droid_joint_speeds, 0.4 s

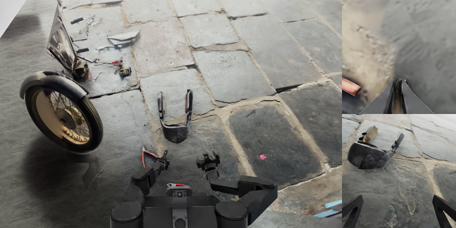R joints -37 46 90 -109 -47 -63 9, 434 -213 292, 91 5 -40, 18 -95 27, 99. L joints 37 1 -81 19 64 4 -8, 501 57 13, 53 -23 -81, -38 -92 1, 11. Camera -82 49 1559, 55 -3 -83, -2 -100 2

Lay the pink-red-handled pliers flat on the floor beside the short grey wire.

[-0.06, 0.01, 0.22, 0.08, 0.02, 0.39, 0.02, 0.13, 0.00, -0.06, 0.01, 0.14, 0.00, 0.07, -0.07, 0.89]
